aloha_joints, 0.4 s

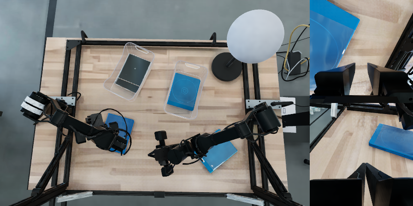R joints 24 120 68 17 11 7, -196 43 79, -16 82 -55, 98 20 1, 0. L joints -27 103 56 -70 3 -129, -92 309 43, 15 44 -89, -26 88 39, 22. Camera -146 25 1012, 20 0 -98, 2 -100 0
[-0.464, 1.804, 0.975, -1.219, 0.061, -2.251, 0.27, 0.425, 2.097, 1.181, 0.302, 0.193, 0.129, 0.00]

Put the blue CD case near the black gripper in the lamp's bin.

[-0.537, 1.561, 0.857, -1.054, -0.020, -2.243, 0.80, 0.412, 2.222, 1.396, 0.215, 0.379, 0.248, 0.00]
